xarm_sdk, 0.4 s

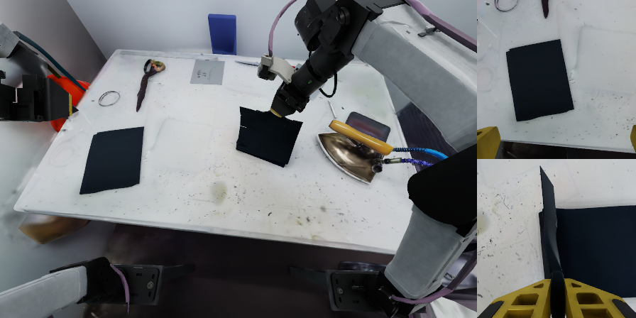R 399 -73 182, 6 45 -89, 90 -41 -14, 8. L 278 359 311, 49 0 -87, 1 -100 0, 94. Camera 63 12 552, 46 2 -89, 2 -100 -1
right.set_servo_cartesian([399.1, -73.2, 182.0, -171.1, -25.5, 61.9])
right.set_gripper_position(75)
left.set_servo_cartesian([278.1, 359.0, 310.6, 179.8, -29.5, 0.8])
left.set_gripper_position(843)

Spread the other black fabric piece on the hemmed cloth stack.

right.set_servo_cartesian([399.3, -74.9, 165.0, -169.0, -23.9, 61.5])
right.set_gripper_position(0)
left.set_servo_cartesian([278.1, 359.0, 310.6, 179.7, -29.5, 0.8])
left.set_gripper_position(850)
